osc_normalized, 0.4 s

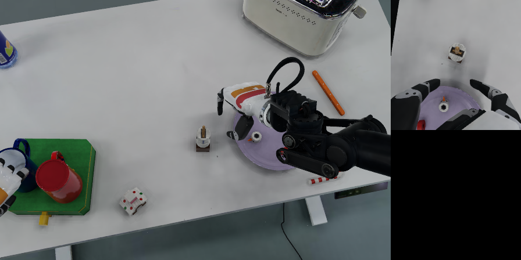R 485 -116 109, -8 38 -92, 98 19 -1, 44, tips -7 99 205, -9 165 210, -16 119 145, -37 124 145, -55 128 144. L 392 307 183, 25 -1 -97, 73 -65 20, 33, tips -16 117 185, -11 178 186, 1 134 131, 21 141 129, 39 150 128. Camera 148 9 948, 37 -7 -93, -18 -98 0

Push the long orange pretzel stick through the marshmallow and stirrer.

[0.020, -0.231, -0.047, 0.008, -0.002, -0.291, 0.17, 0.000, 0.000, 0.000, 0.000, 0.000, 0.000, 0.000, 0.000, 0.000, 0.000, 0.000, 0.000, 0.000, 0.000, 0.000, 0.000, 0.000, 0.000, 0.000, 0.000, 0.000, 0.21, 0.000, 0.000, 0.000, 0.000, 0.000, 0.000, 0.000, 0.000, 0.000, 0.000, 0.000, 0.000, 0.000, 0.000, 0.000]
